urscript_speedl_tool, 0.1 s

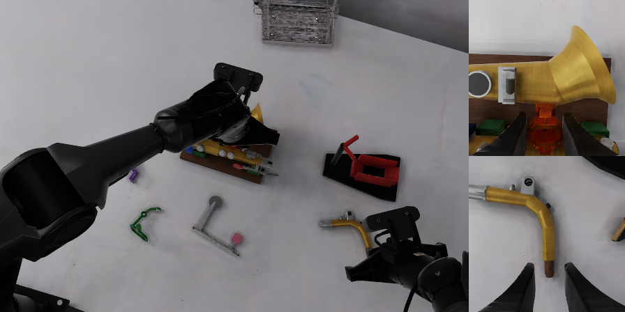R 248 857 138, -12 93 36, 97 4 24, 21. L -1 822 347, 8 97 24, 95 0 -31, 27. Camera 899, 0 94 34, 100 0 0

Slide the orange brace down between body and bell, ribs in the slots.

speedl(in_tool([0.000, 0.000, 0.000, 0.00, 0.00, 0.00]), a=5) # right
rq_move(200) # right
speedl(in_tool([-0.008, -0.004, 0.020, 0.00, 0.00, 0.00]), a=5) # left
rq_move(255) # left
